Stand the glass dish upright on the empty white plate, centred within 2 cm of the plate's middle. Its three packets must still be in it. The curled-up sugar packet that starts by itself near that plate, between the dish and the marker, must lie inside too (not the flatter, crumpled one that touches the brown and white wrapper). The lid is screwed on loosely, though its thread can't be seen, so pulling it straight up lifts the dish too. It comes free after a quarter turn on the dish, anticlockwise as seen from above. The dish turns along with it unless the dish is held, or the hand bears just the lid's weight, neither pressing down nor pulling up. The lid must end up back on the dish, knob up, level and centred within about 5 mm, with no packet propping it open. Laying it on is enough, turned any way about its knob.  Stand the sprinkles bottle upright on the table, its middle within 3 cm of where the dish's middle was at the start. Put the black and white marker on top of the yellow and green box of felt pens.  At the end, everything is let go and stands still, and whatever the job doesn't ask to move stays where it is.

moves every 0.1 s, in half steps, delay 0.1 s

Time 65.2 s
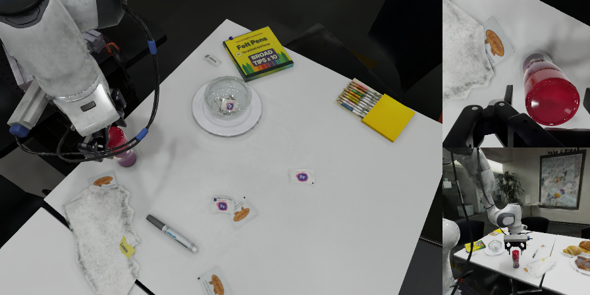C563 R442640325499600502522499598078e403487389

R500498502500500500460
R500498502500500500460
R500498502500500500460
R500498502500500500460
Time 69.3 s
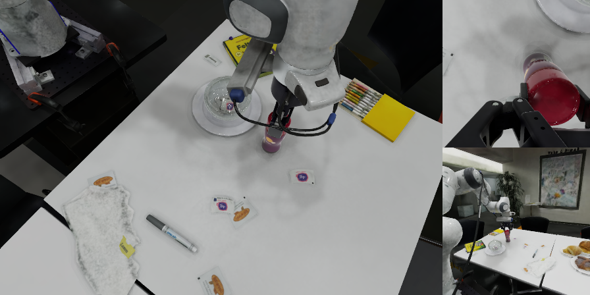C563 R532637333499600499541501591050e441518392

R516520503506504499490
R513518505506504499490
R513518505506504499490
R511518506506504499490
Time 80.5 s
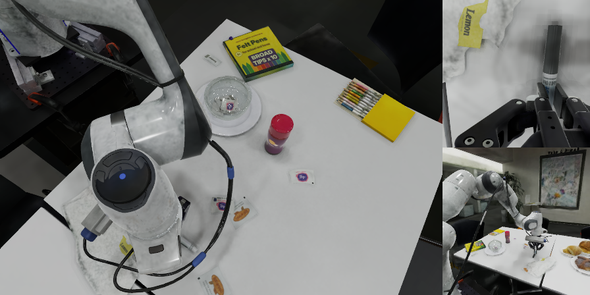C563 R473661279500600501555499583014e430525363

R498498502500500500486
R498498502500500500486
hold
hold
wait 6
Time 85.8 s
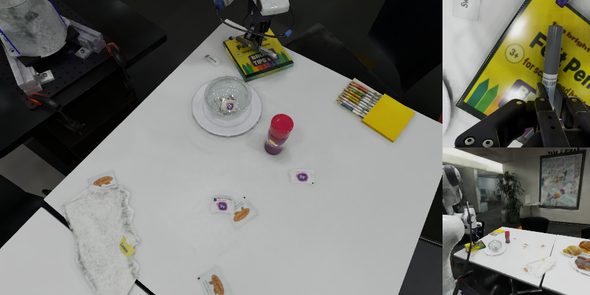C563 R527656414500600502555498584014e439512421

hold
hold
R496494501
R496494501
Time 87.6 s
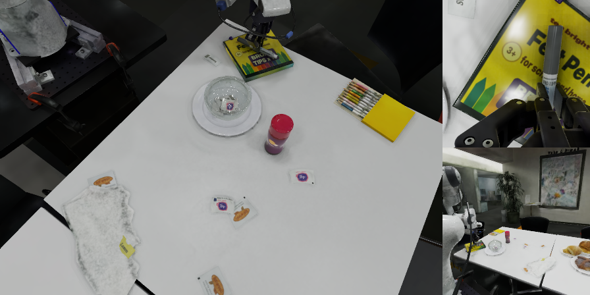C563 R528656414500600502556498583014e440514421

hold
R500500500498500500526
R500500500498500500526
R500500500498500500525
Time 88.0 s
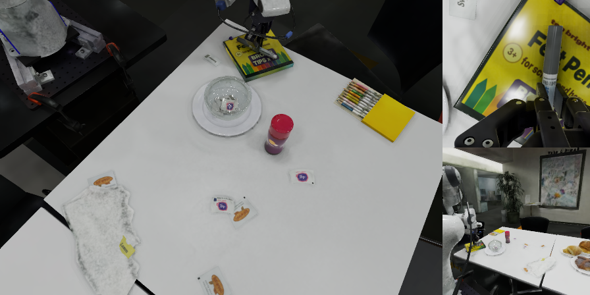C563 R527656414500600502556498583019e440513421

R500502500498500500516
R500502500498500500507
hold
hold
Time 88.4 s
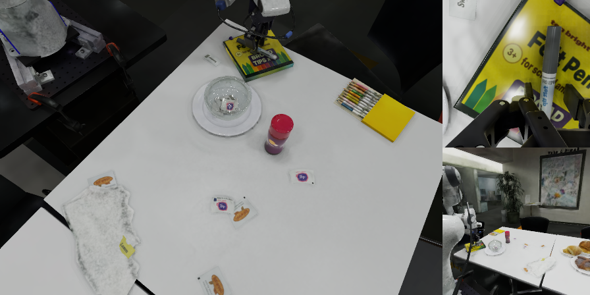C563 R527656414500600502556498583040e440513421

hold
R503500495
R503500495
R503500495
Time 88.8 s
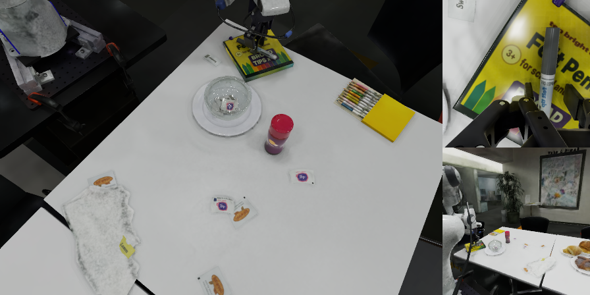C563 R527656414500600502556499583040e440513421

hold
R502488498
R502474500
R502436500
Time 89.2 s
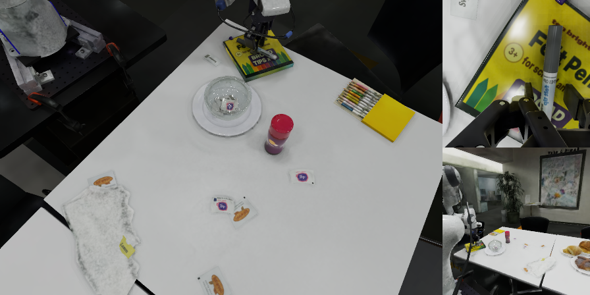C563 R527656414500600501556499583040e439513421

R500404502
R493378503
R487364504
R483384505
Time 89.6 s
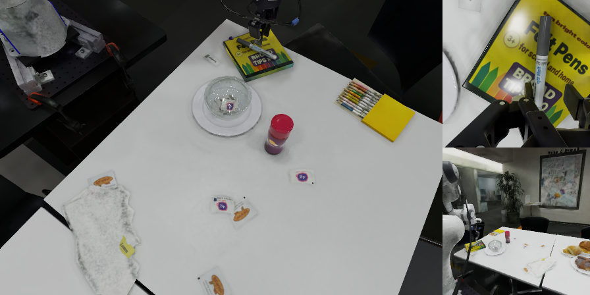C563 R530644413502600500556499583040e435508421

R481412504
R481452504
R483482503
R487498502
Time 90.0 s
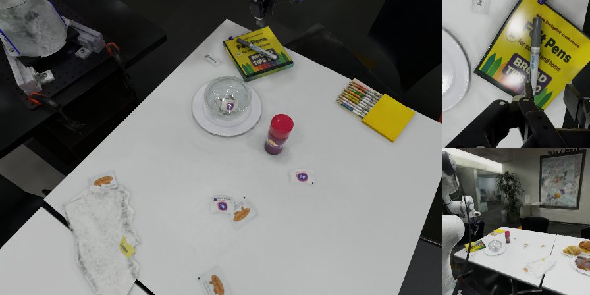C563 R529630414502600501556498583040e429501420

R489504502
R494502501
hold
hold
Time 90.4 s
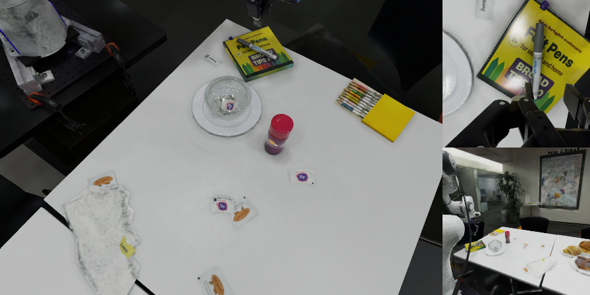C563 R527631414500600501556499583040e428500420

R504498501
R504496501
R504496501
R504496501
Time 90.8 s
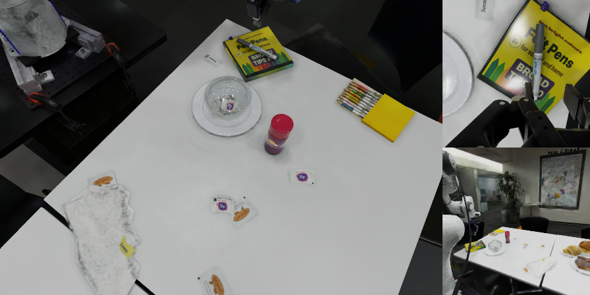C563 R527631414500600501556499583040e428500420

R504498501
R504498501
hold
hold
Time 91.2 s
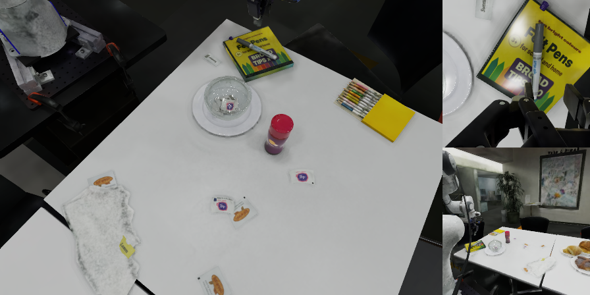C563 R527630414500600501556499583040e428500420

hold
hold
hold
hold
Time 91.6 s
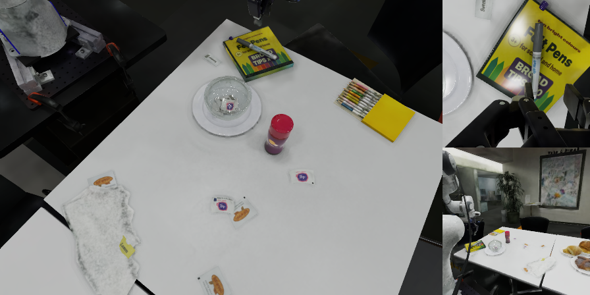C563 R528630414500600501556499583040e428500420

done
